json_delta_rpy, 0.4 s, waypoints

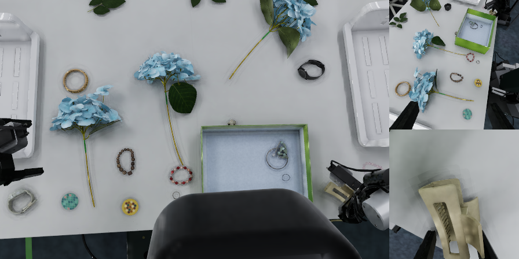R 135 -397 17, 0 1 -100, 64 -76 -1, 50. L 284 320 324, 14 -68 -72, -96 -27 7, 88. Camera 166 13 1055, 18 -1 -98, -6 -100 0

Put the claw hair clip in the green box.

{"right": {"position": {"x": 0.0, "y": 0.1, "z": -1.0}, "rotation": {"roll": -0.1, "pitch": 0.0, "yaw": 0.2}, "grip": 0.51}}
